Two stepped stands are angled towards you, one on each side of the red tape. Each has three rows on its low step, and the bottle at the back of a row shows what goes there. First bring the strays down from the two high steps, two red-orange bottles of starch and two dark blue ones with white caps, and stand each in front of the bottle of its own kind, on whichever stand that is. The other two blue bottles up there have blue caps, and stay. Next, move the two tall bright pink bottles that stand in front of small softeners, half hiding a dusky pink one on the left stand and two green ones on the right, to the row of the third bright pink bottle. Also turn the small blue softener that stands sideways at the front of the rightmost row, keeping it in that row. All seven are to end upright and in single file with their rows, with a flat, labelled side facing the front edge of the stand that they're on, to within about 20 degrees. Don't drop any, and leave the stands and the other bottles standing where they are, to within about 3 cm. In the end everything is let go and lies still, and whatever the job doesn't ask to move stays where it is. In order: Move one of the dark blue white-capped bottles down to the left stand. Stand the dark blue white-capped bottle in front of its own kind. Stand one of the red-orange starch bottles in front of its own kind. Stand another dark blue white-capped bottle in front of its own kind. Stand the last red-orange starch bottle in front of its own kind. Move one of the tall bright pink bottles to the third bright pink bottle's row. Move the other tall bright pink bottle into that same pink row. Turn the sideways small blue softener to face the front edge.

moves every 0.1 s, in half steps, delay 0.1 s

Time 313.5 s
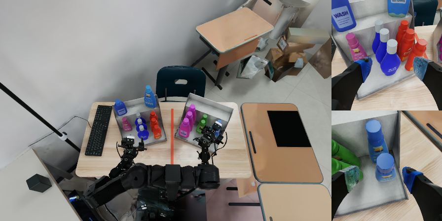C560 R578785379547562563580499441059e552772295 L454768363510535593599501489060e420731272

R499460468515470491500
R500460467517468492500
R503460462518468490500
R502460461517468492500
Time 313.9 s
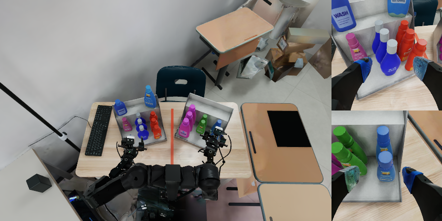C560 R577779372533552579592500461059e557769280 L454768363510535593599501489060e420731272

R503460459516468494500
R502458456518468495500
R500460457515472495500
R497462460512476496500
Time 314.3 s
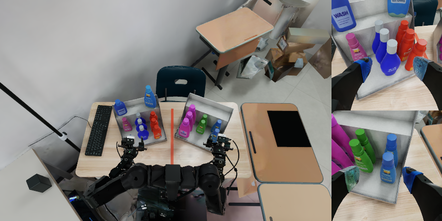C560 R576771364514541590599501484059e561762265 L454768363510535593599501489060e420731272

R496464469511482498500
R498472475508486498500
R499484487506492499500
R502494497
